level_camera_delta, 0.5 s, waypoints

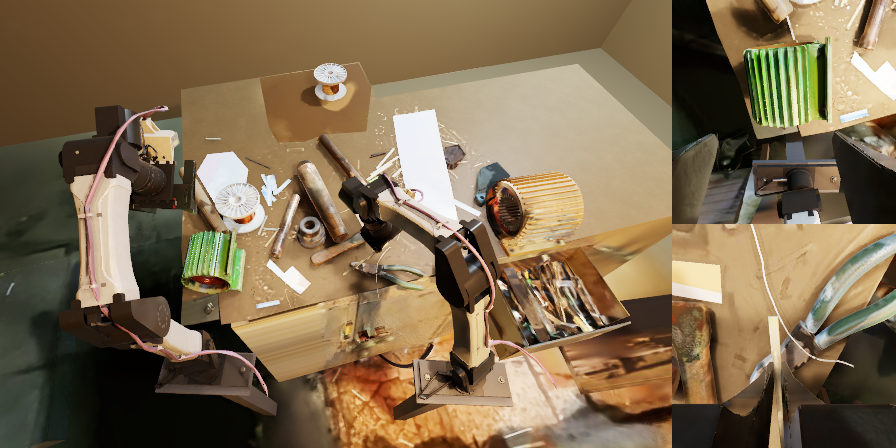R 113 829 458, 34 93 18, 56 -4 -83, 5. L -354 609 437, 2 89 45, 100 -1 -3, 87. Camera 1064, 0 84 54, 100 0 0

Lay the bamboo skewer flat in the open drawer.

R493481509506500504495 L500500500
